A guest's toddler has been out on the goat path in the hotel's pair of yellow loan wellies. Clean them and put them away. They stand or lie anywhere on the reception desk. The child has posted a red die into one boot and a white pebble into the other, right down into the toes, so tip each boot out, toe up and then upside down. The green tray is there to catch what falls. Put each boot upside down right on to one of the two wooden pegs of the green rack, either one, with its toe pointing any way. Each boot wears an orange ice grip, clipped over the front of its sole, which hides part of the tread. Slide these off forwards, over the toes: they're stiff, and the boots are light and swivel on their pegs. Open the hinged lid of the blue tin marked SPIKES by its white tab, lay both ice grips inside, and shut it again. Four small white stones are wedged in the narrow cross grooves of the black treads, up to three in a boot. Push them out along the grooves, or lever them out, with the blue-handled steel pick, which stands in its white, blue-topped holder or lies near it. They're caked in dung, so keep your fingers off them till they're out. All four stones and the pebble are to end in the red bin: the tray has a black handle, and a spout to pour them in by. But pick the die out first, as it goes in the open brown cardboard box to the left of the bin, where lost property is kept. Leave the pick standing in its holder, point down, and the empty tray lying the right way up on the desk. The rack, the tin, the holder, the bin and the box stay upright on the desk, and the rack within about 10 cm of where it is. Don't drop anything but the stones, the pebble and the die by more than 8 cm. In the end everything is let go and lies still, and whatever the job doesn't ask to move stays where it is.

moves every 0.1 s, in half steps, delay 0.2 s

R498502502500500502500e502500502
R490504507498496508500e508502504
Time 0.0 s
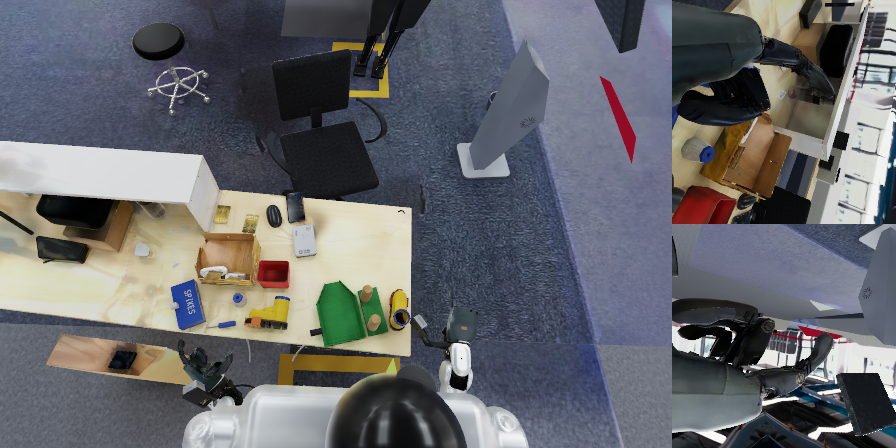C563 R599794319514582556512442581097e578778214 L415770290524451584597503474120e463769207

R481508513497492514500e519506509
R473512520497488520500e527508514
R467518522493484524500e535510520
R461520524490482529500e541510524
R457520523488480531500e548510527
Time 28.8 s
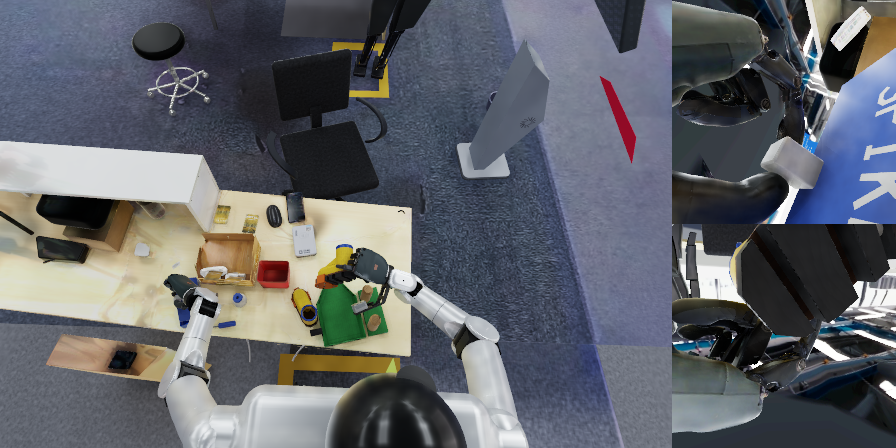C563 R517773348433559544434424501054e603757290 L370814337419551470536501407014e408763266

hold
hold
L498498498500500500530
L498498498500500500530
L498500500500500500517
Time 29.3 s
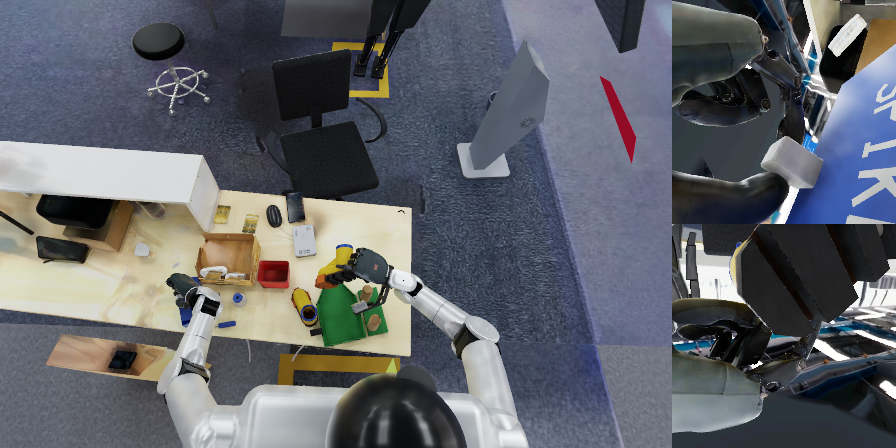C563 R517773348433559544434424501054e603757290 L371814337419550470535501406015e408762267

L500502500500500500506
L500500500500500500505
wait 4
L502500502507500486500
L504498502512502469500
L498496498514502465500
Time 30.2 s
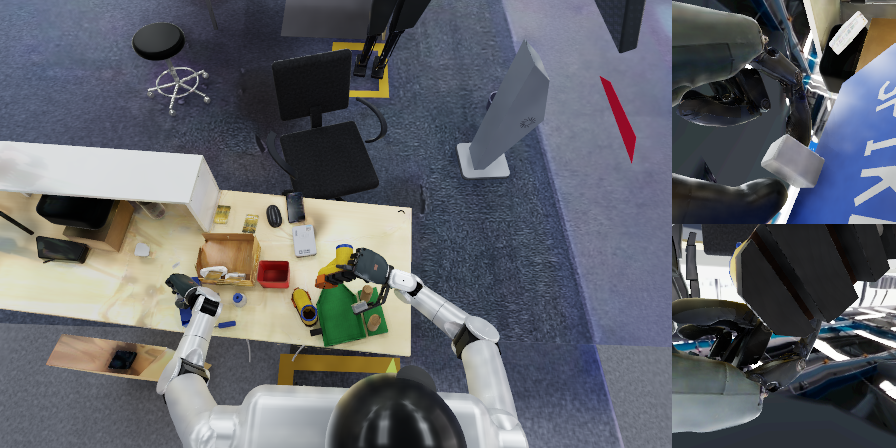C563 R517773348433559544434424501054e603757290 L371814338420552470535501406031e407761267

L496496498514500465500
L496496498514500465500
L496496498514500467500
L498498496514500467500
L498498498514500465500
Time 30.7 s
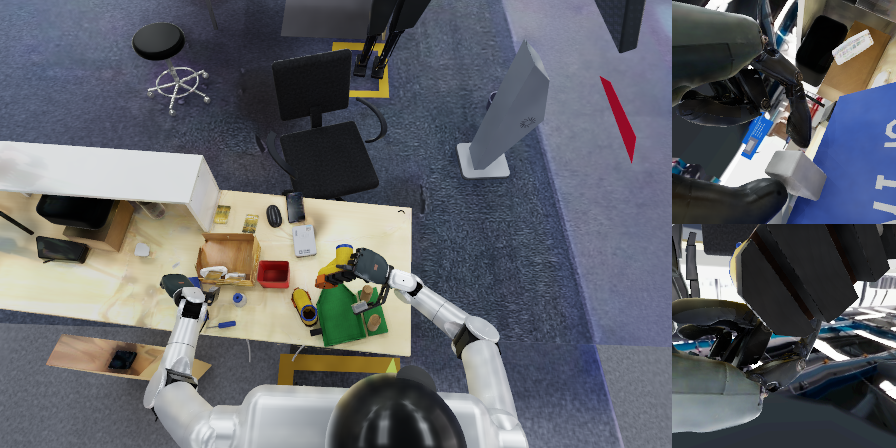C563 R517773348433559544434424501054e603757290 L372814338441578480534501406031e401760260

L496498498512500465500
L494498498514500465500
L494500496514500465500e495502484
L494502494512500467500e497502486
L498504496514500465500
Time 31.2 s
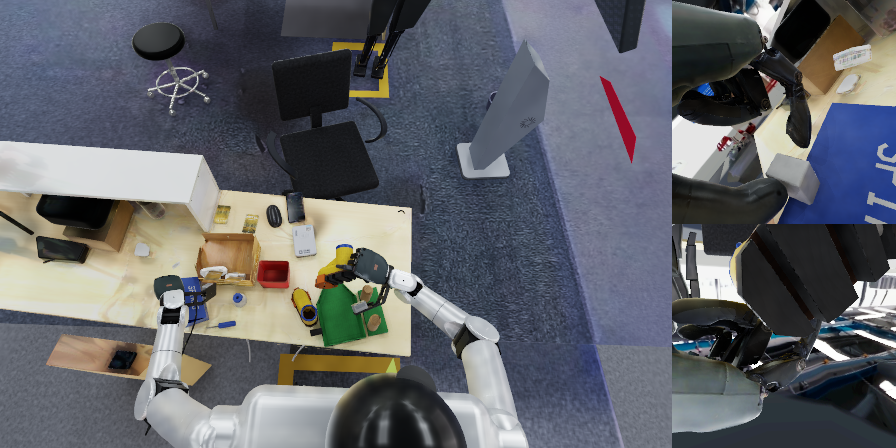C563 R517773348433559544434424501054e603757290 L373813339471595492534502406031e397758256

L496502496514500465500
L492500496512500465500
L494502498512500465500
L494500500509498481500
L494498500
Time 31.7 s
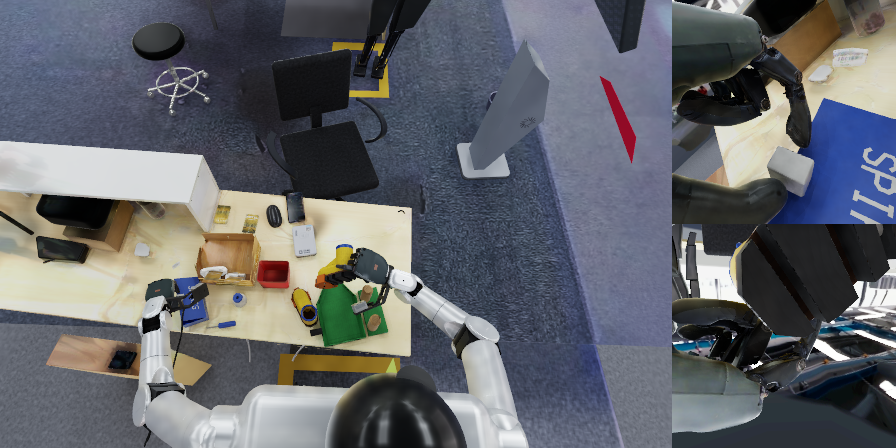C563 R517773348433559544434424501054e603757290 L373814338504600504533503406031e396758254

hold
hold
hold
L500500500500500500465
L500500500500500500465
L500500500500500500490
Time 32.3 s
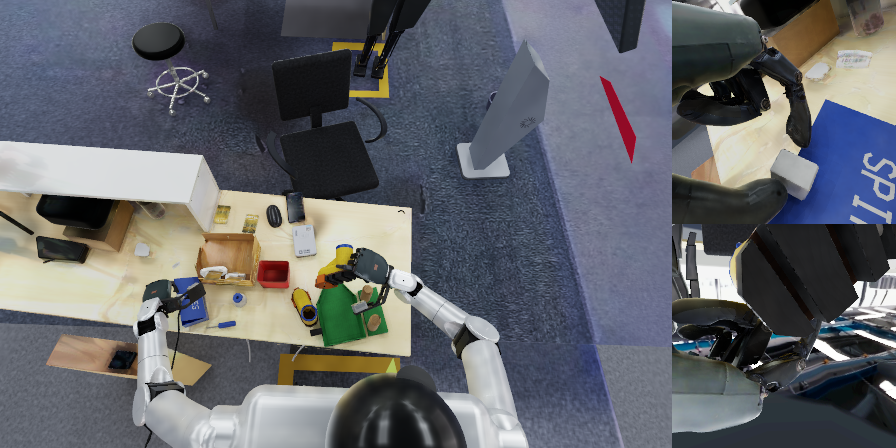C563 R517773348433559544434424501054e603757290 L372814338509599507534503406023e396758255

L500500500500500500490
L500498500500500500490
hold
hold
hold
hold
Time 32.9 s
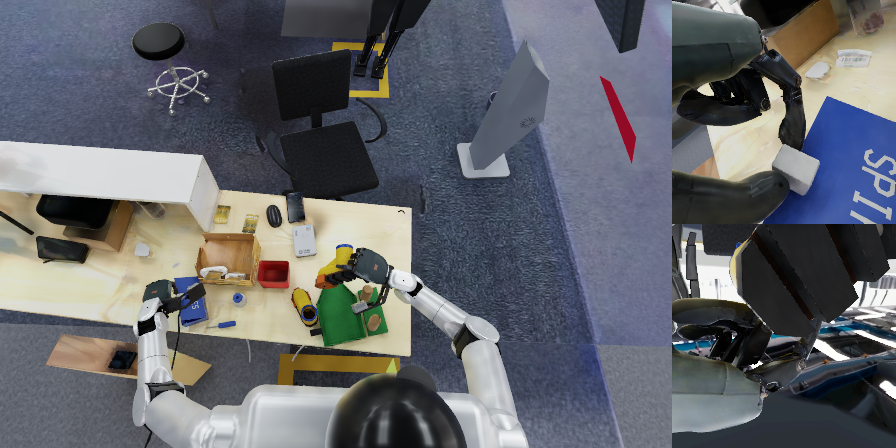C563 R517773348433559544434424501054e603757290 L372814338509599507534503406016e396758254

L506492504495500514490
L514484507490500527490
L525484509490502531490
L527486508490502533490
L527488508490502533490
L529488510488502531490
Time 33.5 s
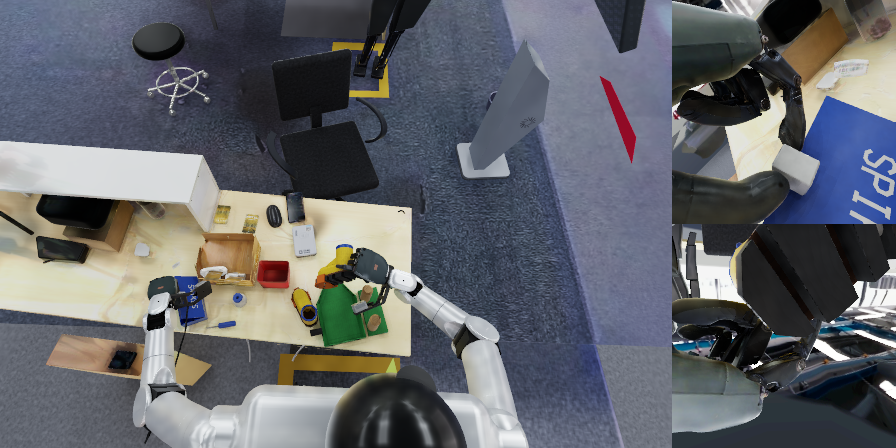C563 R517773348433559544434424501054e603757290 L375811339490599500534503406016e397759254

L529490510488500531490
L529492512490500531490
L521496509495502518490
L521496509495502514490
L518496507493500520490
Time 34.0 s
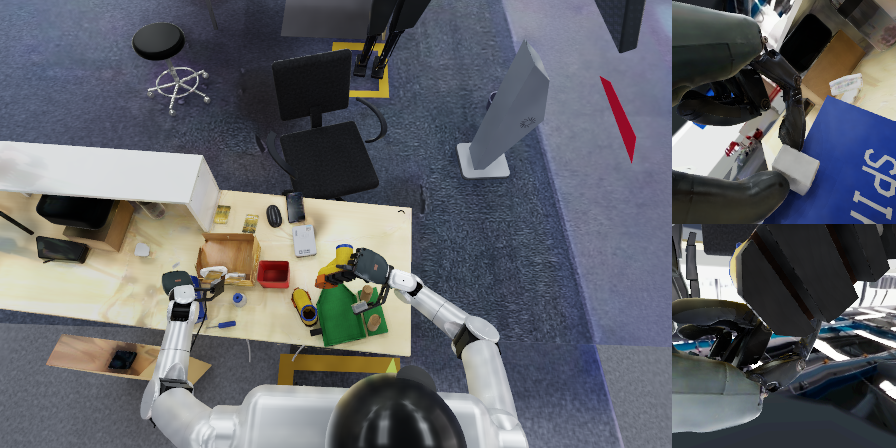C563 R517773348433559544434424501054e603757290 L381808341463592490533503406016e400761257

L521496509493502520490
L521498509493502518490
L521498509495500518490e533518514
L519500509495500516490e533518514
L516500507495500512490
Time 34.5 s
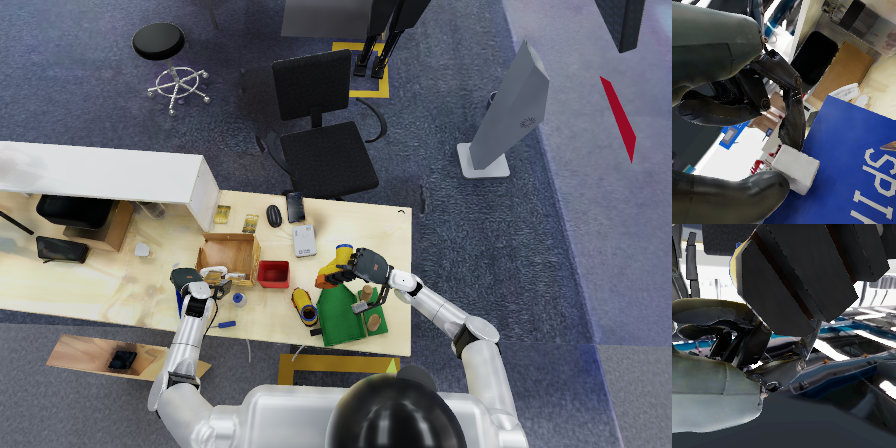C563 R517773348433559544434424501054e603757290 L385808342447583484532503405016e404762260

L514500505495502512490
L512500505497500512490
L510502505497500512490
L510502505497500510490
L510502503497500510490
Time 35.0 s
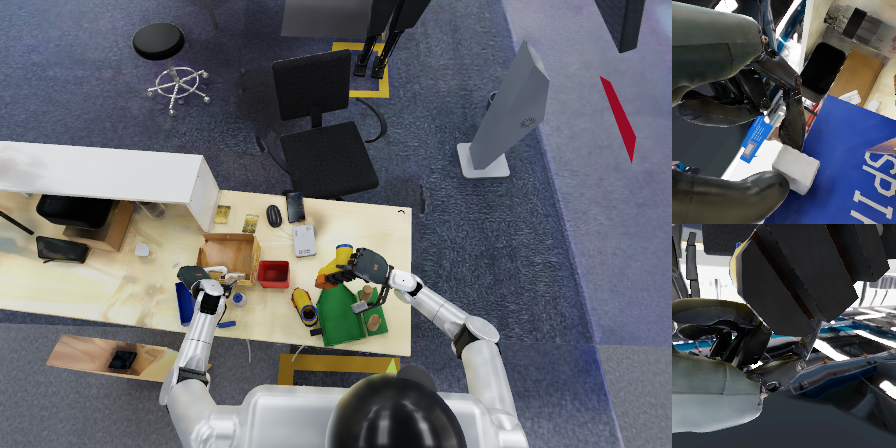C563 R517773348433559544434424501054e603757290 L388808344438576481532503405016e409764263

L510502503497502510490
L508502504496502506490
L508502502496500506490
L508502502496500508490
L510502503496500508490
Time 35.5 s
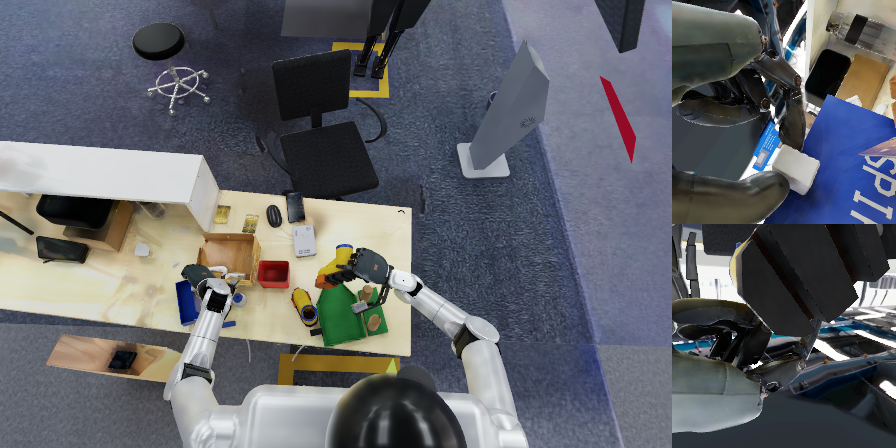C563 R517773348433559544434424501054e603757290 L389808344432570479532503405016e411765265

L510502503497500510490
L510502503497500510490
L510504503497500510490
L508504504497500510490
L506502502496502506490
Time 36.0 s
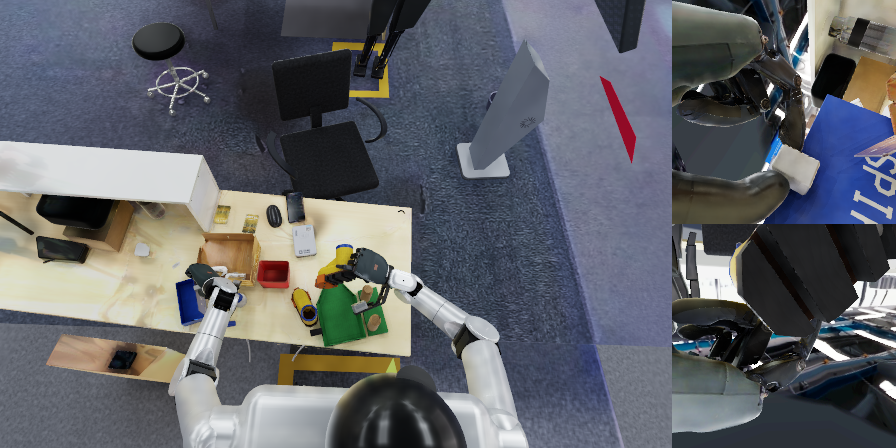C563 R517773348433559544434424501054e603757290 L391808345427564477532503405016e414765267

L504504500
L502504498
L502502498
hold
hold
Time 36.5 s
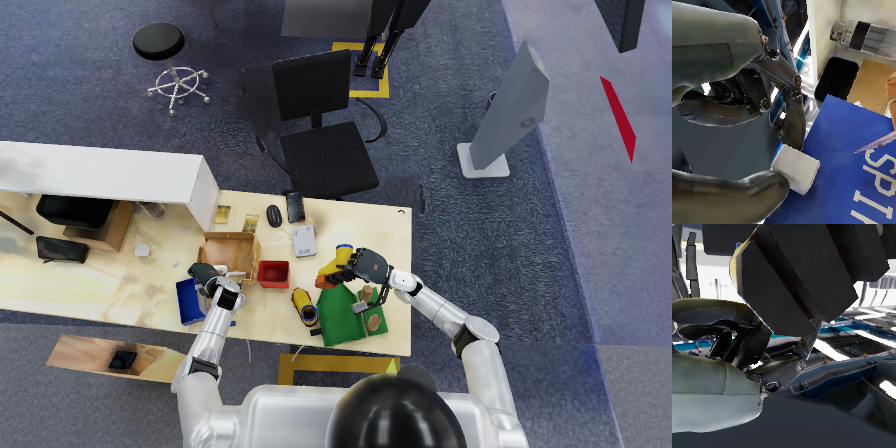C563 R517773348433559544434424501054e603757290 L392808345425561477531503405016e415765269

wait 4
L502502500500500500529
L500500500500500500529
L500500500500500500516
L500500500500500500505
hold
hold
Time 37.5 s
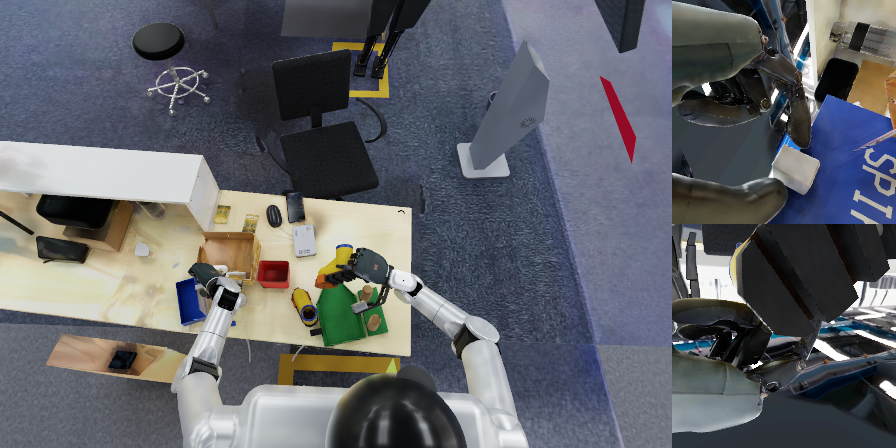C563 R517773348433559544434424501054e603757290 L392808345424561477531503405030e415765268

L500500500500500500466
L500500500500500500466
L500500500500500500490
L500500500500500500490
L500500500500500500490
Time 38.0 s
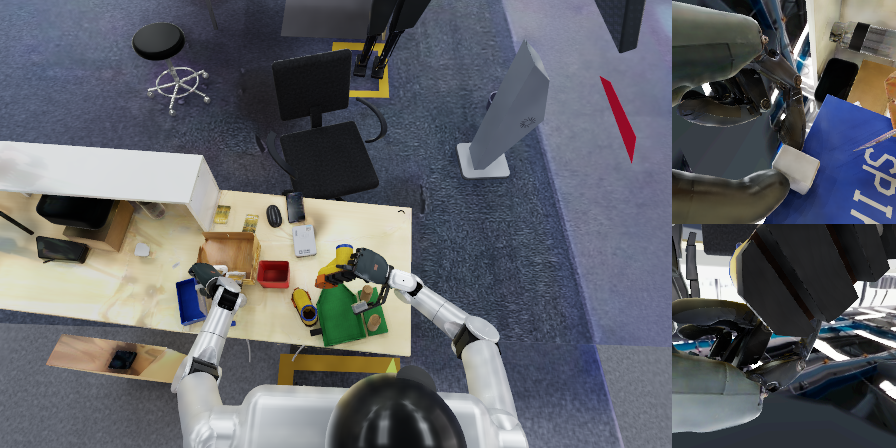C563 R517773348433559544434424501054e603757290 L392808345424561477531503405016e415765268

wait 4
L498500498
L496500496
L494500494
L494500494
L494500492
L492500492
L492500492
L494500494
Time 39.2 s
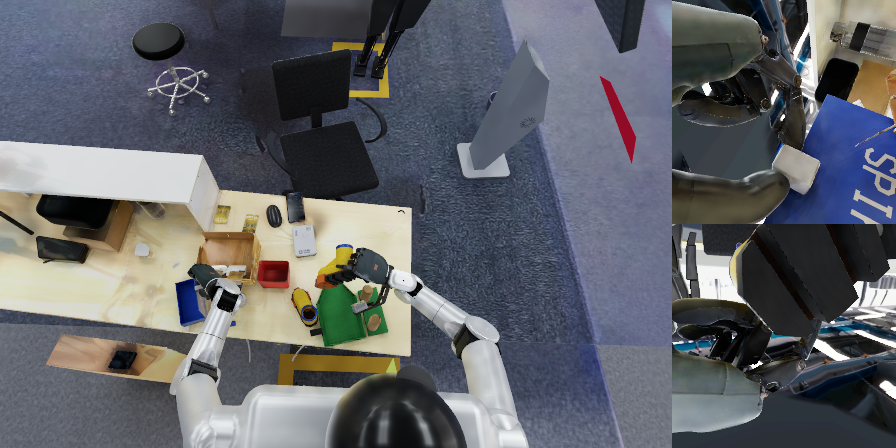C563 R517773348433559544434424501054e603757290 L392808344424561477531503405016e414765267

L494500494
L492500492
L489500491
L492500492
L494500496
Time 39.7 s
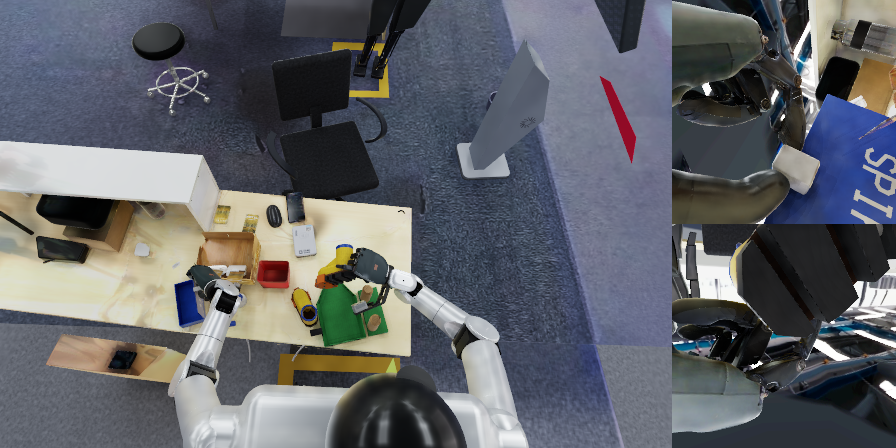C563 R517773348433559544434424501054e603757290 L391808343424561478531503405016e413765266

L496500498
L496500498
L496500498
L496500498
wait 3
L500500500500498500530
L500500500500498500530
L502500502500500500517
L502496504502502500506
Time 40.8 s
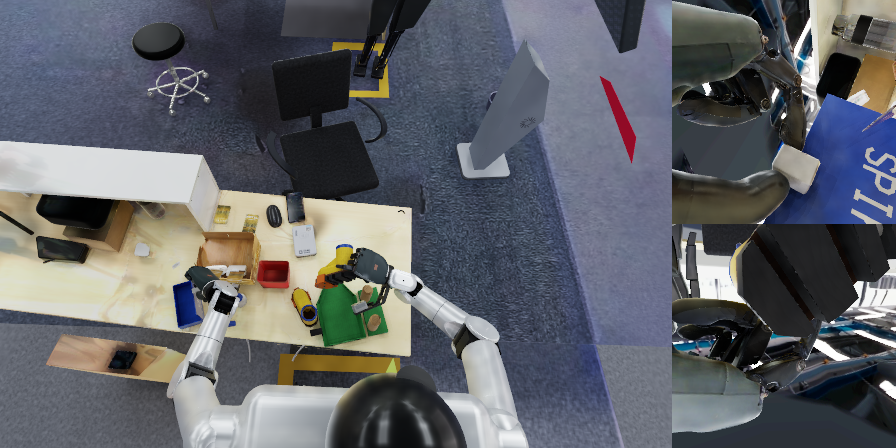C563 R517773348433559544434424501054e603757290 L390808342424561476532502405024e413765266

L502496504
hold
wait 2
R498500498494502502490e498504496
R490500495481506511490e493518484
R481502485463514524490e484538469
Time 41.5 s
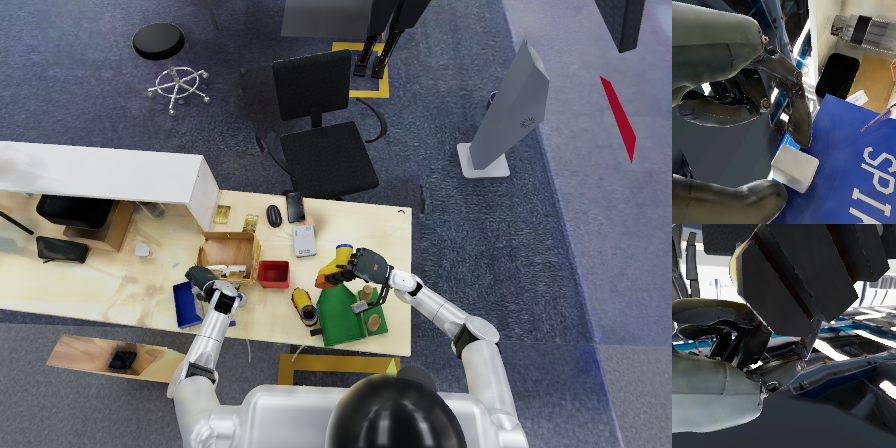C563 R517773348433559544435424502054e603758290 L390808342424561477531502405032e413765266

R472510474448518531490e475554449
R474520467432520536490e470564434
R482528461422522541490e465568416
R493536452416520541490e462566402
R507546444414516539490e461560390
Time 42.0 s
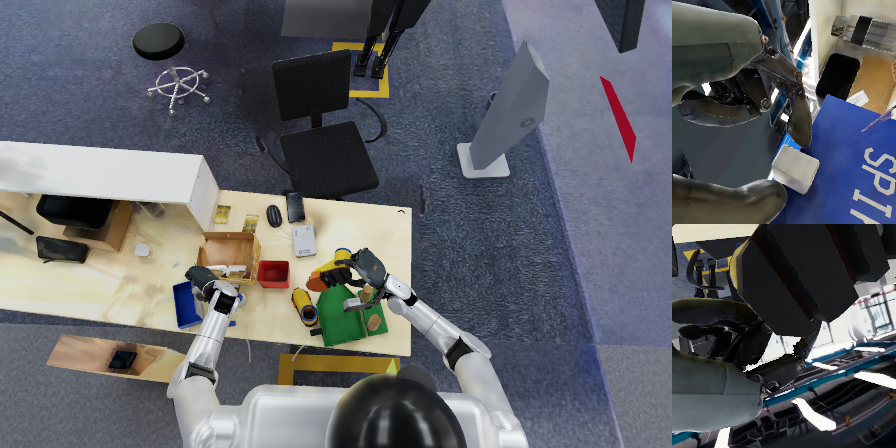C563 R514773346424558531459421546054e598768279 L390808342424561477531503405032e413765266

R518550437416514537490e459550382
R526552430422512535490e459540380
R530552426432510532490e461526386
R534548428442508527490e466516396
R532538434453504521490e471506412
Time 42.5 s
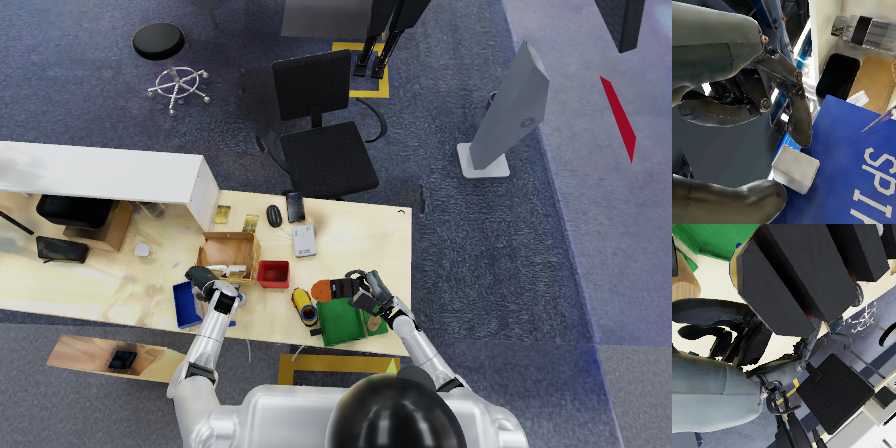C563 R521784335410543506490467594054e589781253 L390808342424561477531503405032e413765266

R523528447467502516490e478502433
R512516465483502509490e486500459
R503506482492500504490e493500480
R498500494
hold
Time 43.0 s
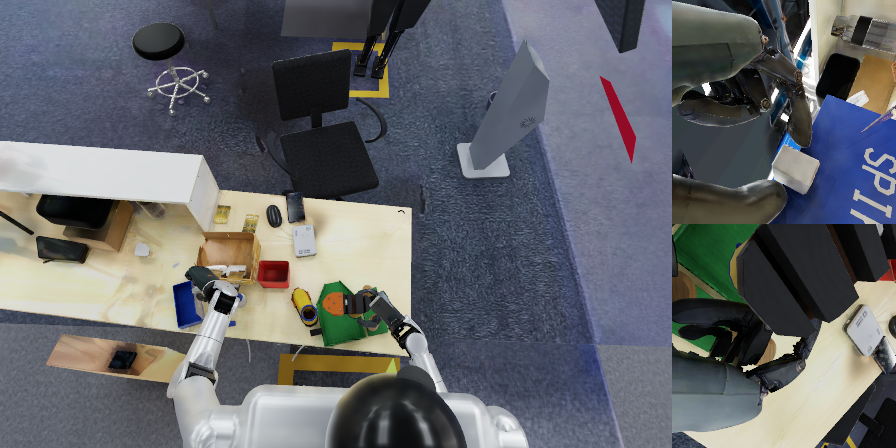C563 R528791323405531498497496600054e584782236 L390808342424561477531503405032e413765266

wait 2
R506490494505500514490
R515484489508502528490
R519488487506502530490
R519490487508500530490e524500493
R519488489508500532490e524500499
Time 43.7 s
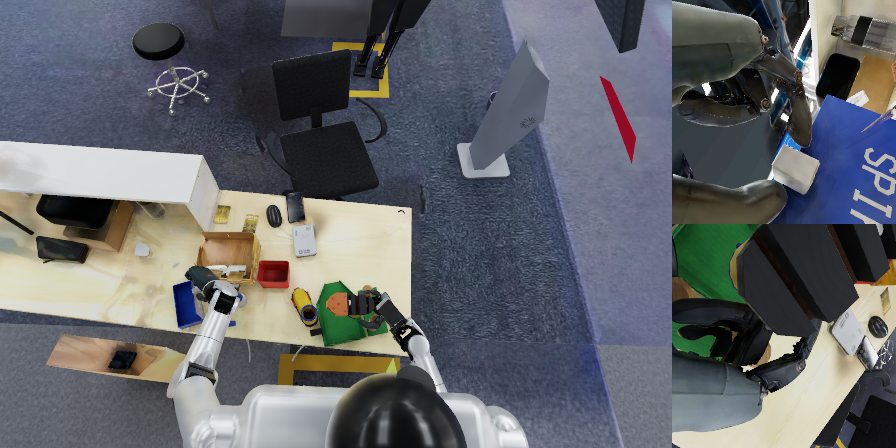C563 R530788322401517500498492600054e584782234 L390808342424561477531503405032e413765266

R522492493506500530490
R520490495504502530490
R518488495504502530490
R516490501500498532490
R517494509494494532490e507502522
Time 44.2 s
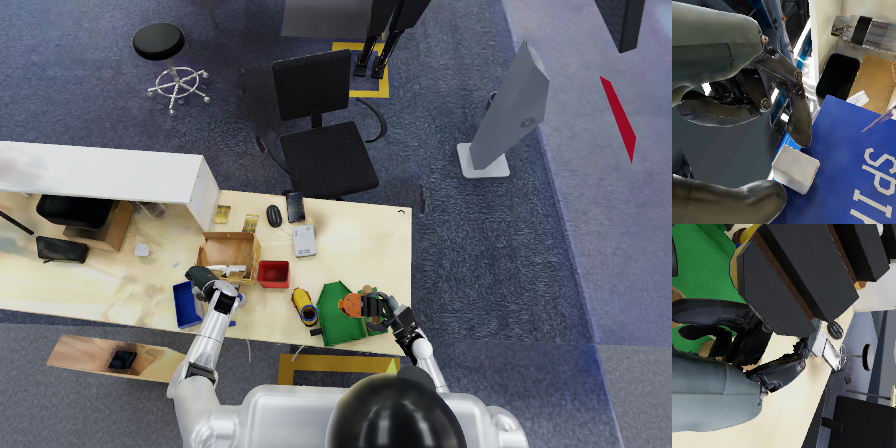C563 R535784319401488501503486599054e587782234 L390808342424561477531503405033e413765266

R517490515492494533490e508502528
R515490515494492532490
R511488515496488528490
R509486517497486524490
R507484520499486524490
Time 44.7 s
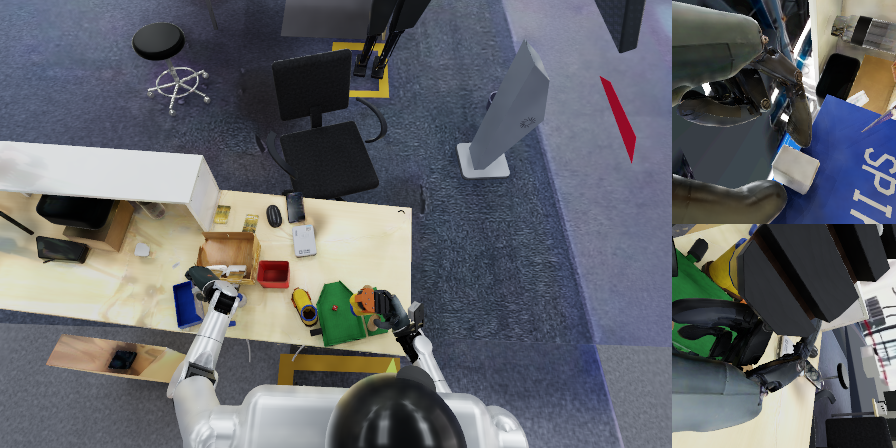C563 R540782322409458497501493600054e587782239 L390808342424561477531503405033e413765266

R507482520499486524490
R507480520499484524490
R505482518499484524490
R501490512499490512490
R498496504
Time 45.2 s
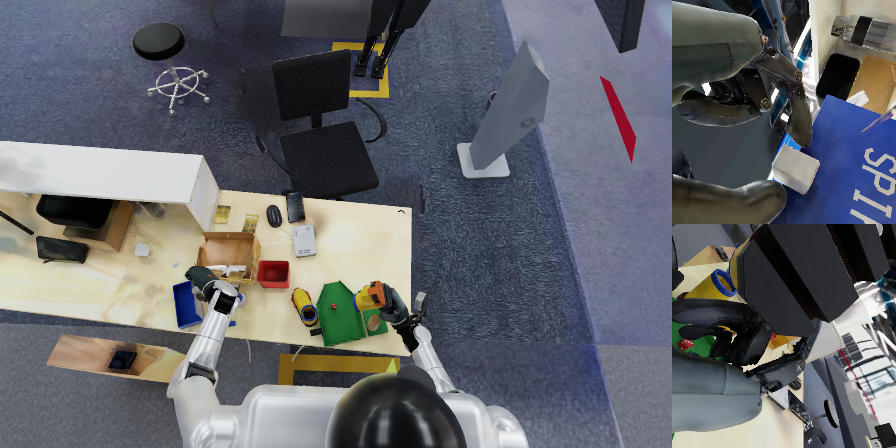C563 R542778326423438487489494599054e587782248 L390808342424561477531503405033e413765266

hold
hold
R494508498501502486490
R488516499502504472490
R490520497504506468490
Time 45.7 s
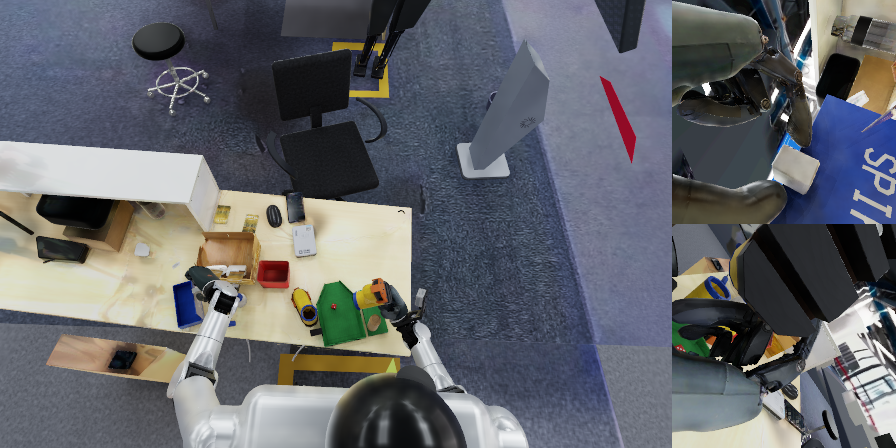C563 R542778327424437486487494599054e587782250 L390808342424561477531503405033e413765266

R490520495504506468490
R490520495502506466490
R490520495502506466490
R490522495502506468490
R490522495502506468490
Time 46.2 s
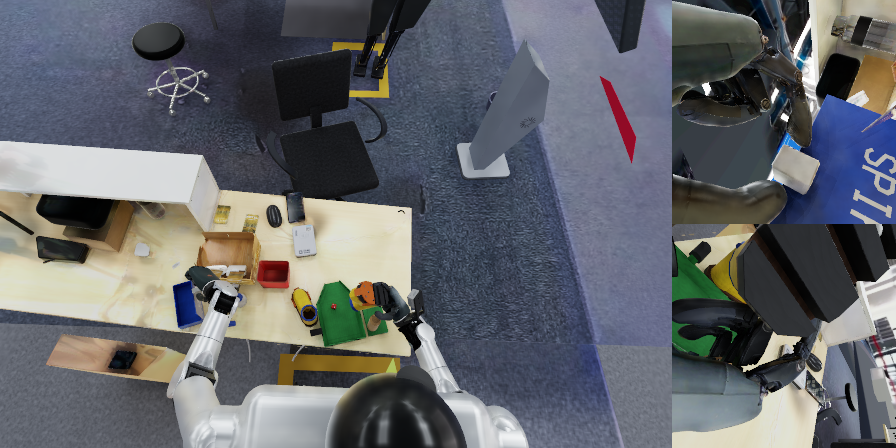C563 R539782327408463489490494599054e590782246 L390808342424561477531503405033e413765266

R490520495502506466490
R490520495502504468490
R490520495502504468490
R490520497502506466490
R490518497504506468490
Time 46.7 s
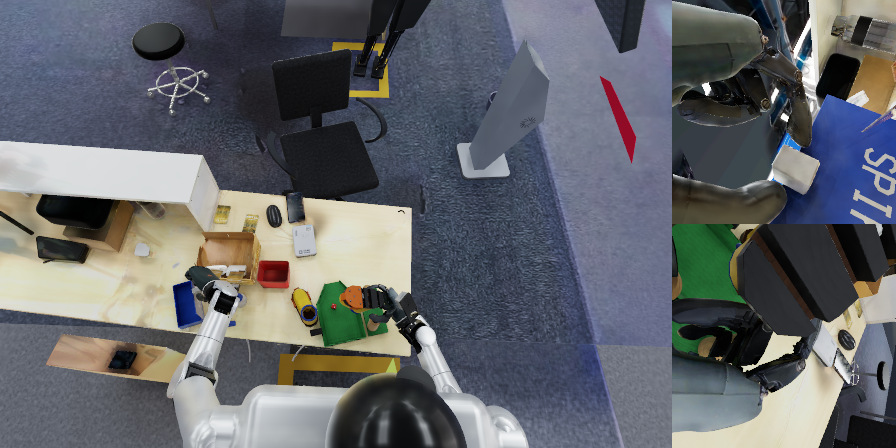C563 R536788326400493494494495600054e592782243 L390808342424561477531503405033e413765266

R490518497504506468490
R490518497502506468490
R490518495502506468490
R490516497502506472490
R492514496503504476490
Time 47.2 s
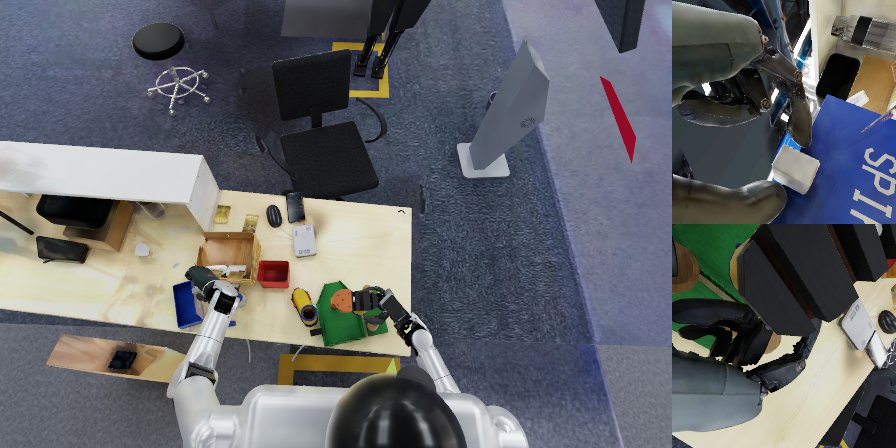C563 R533793326403525499498494600054e592782240 L390808342424561477531503405033e413765266

R492510498503504482490
R496504498501502490490
R496504498502502492490
R494506498501502488490
R494508498501502486490
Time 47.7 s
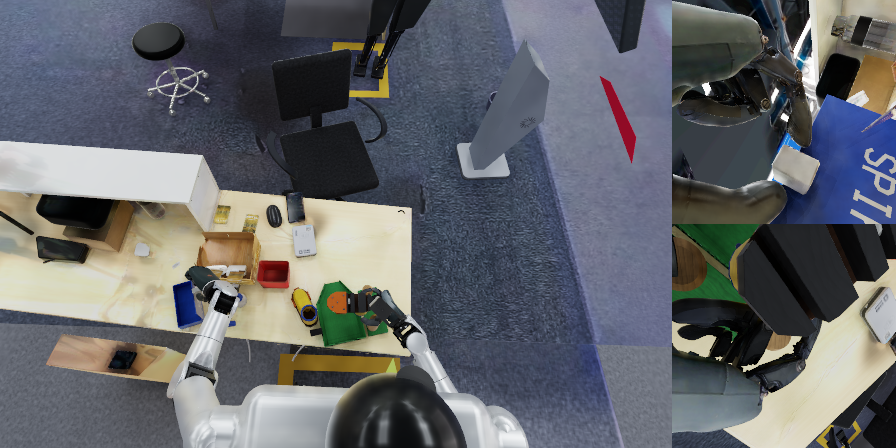C563 R532796326409541503500492600054e592782239 L390808342424561477531503405033e413765266

R494506498501502486490
R494504498501502488490
R496500500
hold
hold
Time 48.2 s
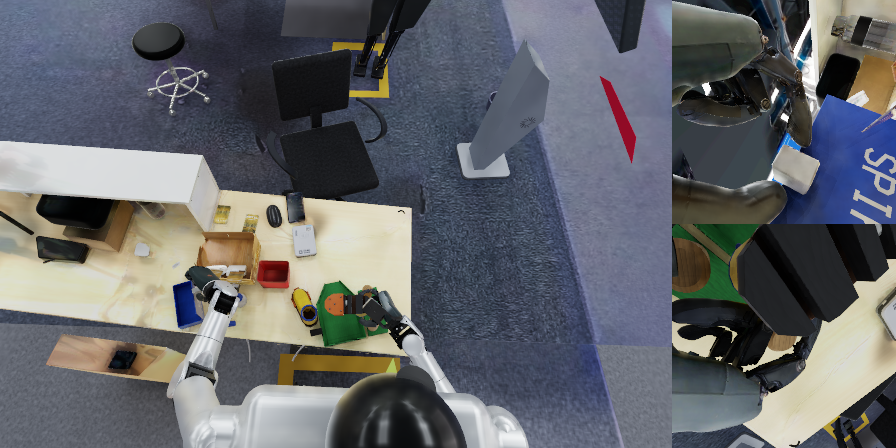C563 R531799325415552505500492600055e591782239 L390808342424561477531503405033e413766266

hold
L514500503500502498500e506502502
L553496513503506490500e516508503
L608488524509514475500e530514504
L652474529512520465500e542518504
L680460525514524459500e552520505
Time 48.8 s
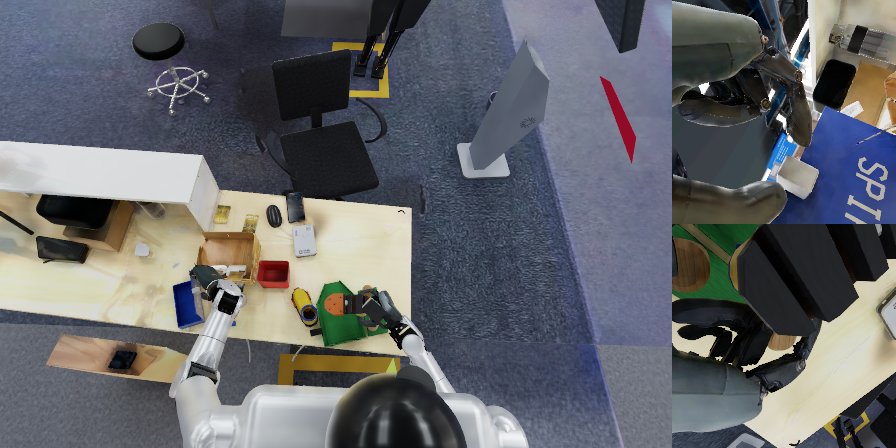C563 R531799325415552505501492600055e591782239 L397807344427565481528503404033e415767266

L695442517515528455500e560520502
L695424505515532455500e564518502
L682414491515532457500e562516500
L657410481516528459500e558512499
L627416474514524465500e550510497
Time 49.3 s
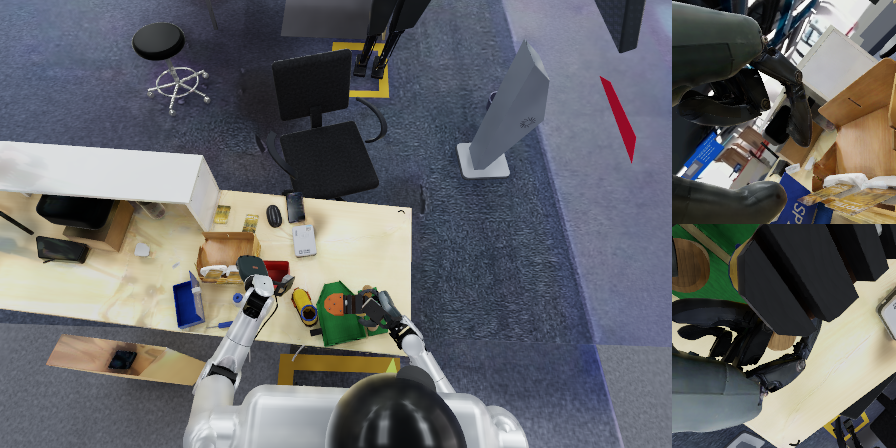C563 R531798325415552505501491600055e591782239 L444792348455589505506509401033e428771267

L591432477511520475500e540506498
L553458483507512486500e524504499
L522484493504504494500e510502499
L506500498
L504502498
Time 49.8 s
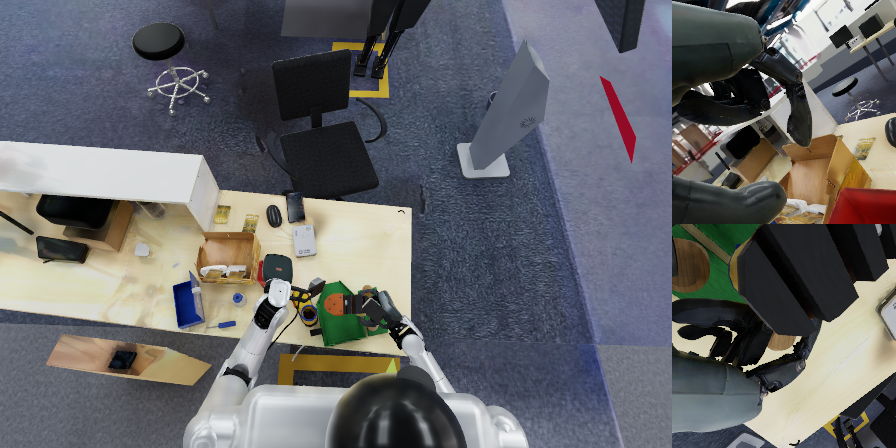C563 R531798325415552505501491600055e591782239 L468775344478595521493520402033e438773266

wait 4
L512508495498502494500e506502496
L545522483495506478500e517510479
L584538467492512458500e530518458
L609544451489512445500e541520442
L617540441484506437500e548520431
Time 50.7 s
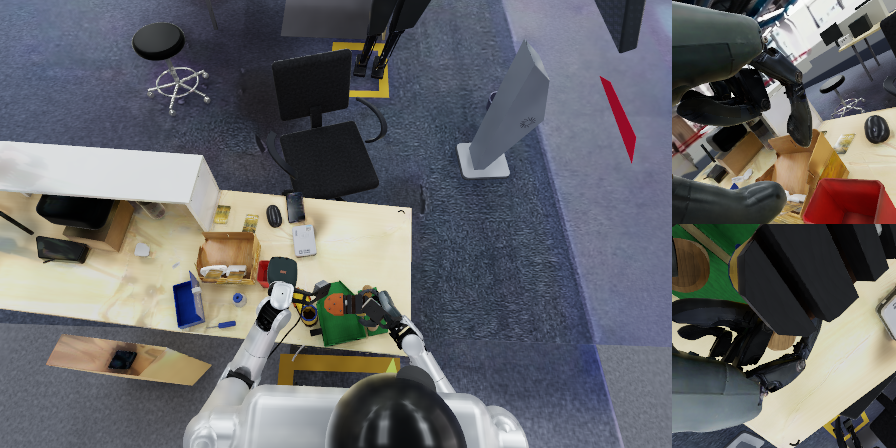C563 R531798325415552505501491600055e591782239 L476778341490598520491519402033e441774263

L611530439484502435500e550514427
L593518444484496439500e544510431
L568510456485494451500e535504444
L537506474490494471500e522500465
L512504491495498488500e509500485
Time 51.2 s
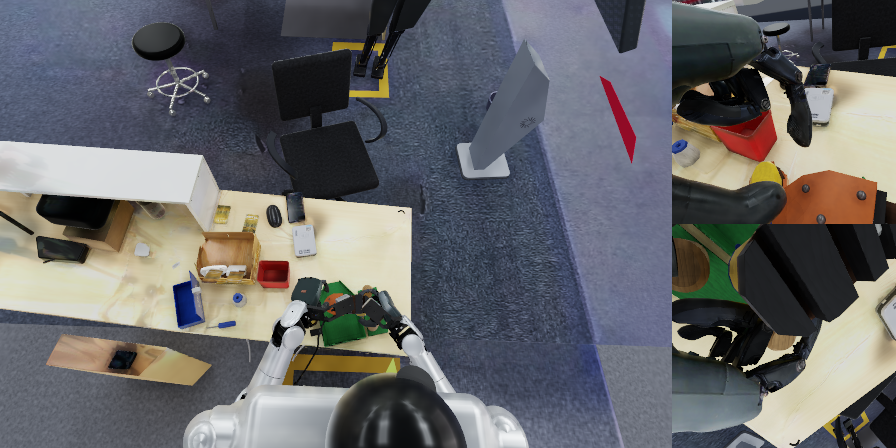C563 R531798325415552505501491600055e591782239 L503784328544589509497511401033e452778248

hold
hold
hold
hold
L500498500500500500540
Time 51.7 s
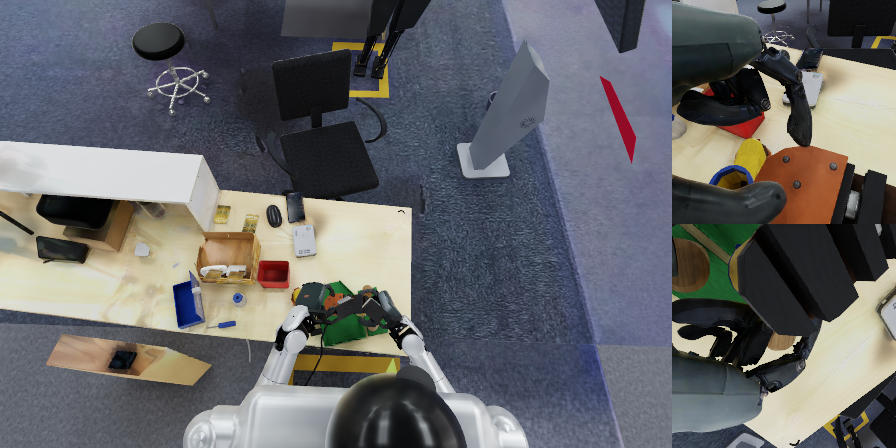C563 R531798325415552505501491600055e591782239 L506785325552585507499508400033e454778244

L500498500500500500540
L500498500500500500530
L500498500500500500516
L500498500500498500509
L500500500500500500505
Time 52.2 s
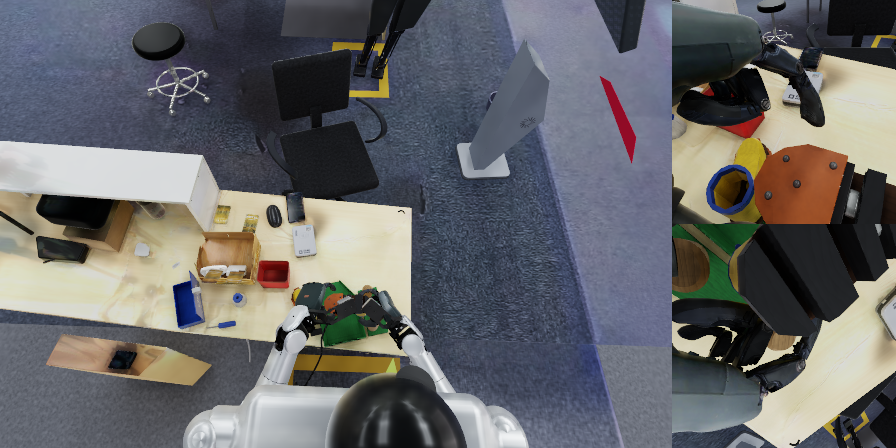C563 R531798325415552505501491600055e591782239 L506785325552585506499508400075e454778244

hold
hold
hold
L504518502e494500500
L512552503e484502499
L514560501e482502499
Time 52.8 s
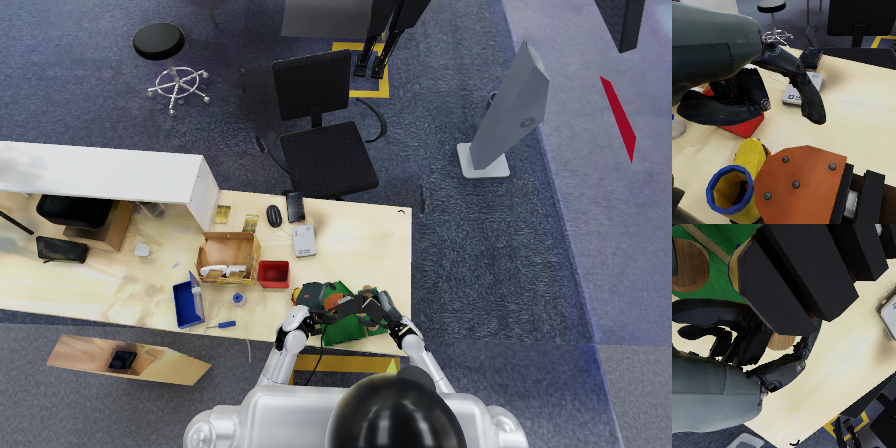C563 R531798325415552505501491600055e591782239 L506785326552585507500508400078e454778244

L506534498e490502499
L502508500
hold
hold
hold
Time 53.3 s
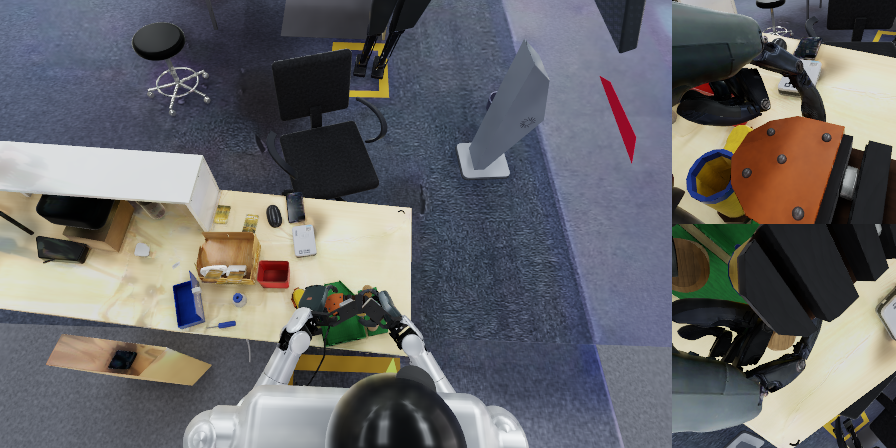C563 R531798325415552505501491600055e591782239 L508794326552585506499508400078e452778244

hold
L500500500502500500460
L500500500502500500460
L500502498500500500460
L500502498500500500460
L500502498500500500460
hold
